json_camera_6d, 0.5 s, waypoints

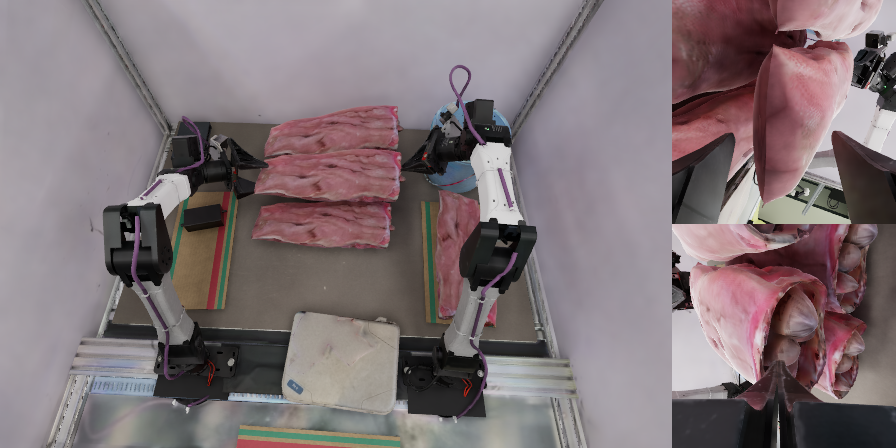R 180 -149 924, -67 -6 74, 64 46 62, 0. L -203 -130 984, 87 -18 46, 26 -62 -74, 81. Camera 968, 0 -47 -88
{"right": {"position": [0.180, -0.149, 0.924], "rotation": [0.375, -0.886, 0.273, 0.637, 0.460, 0.618], "gripper": 0.000}, "left": {"position": [-0.203, -0.130, 0.984], "rotation": [-0.422, -0.761, 0.493, 0.258, -0.622, -0.739], "gripper": 0.081}}

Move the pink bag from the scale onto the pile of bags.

{"right": {"position": [0.185, -0.155, 0.938], "rotation": [0.392, -0.889, 0.236, 0.662, 0.451, 0.599], "gripper": 0.000}, "left": {"position": [-0.203, -0.117, 0.995], "rotation": [-0.431, -0.736, 0.523, 0.268, -0.657, -0.704], "gripper": 0.080}}
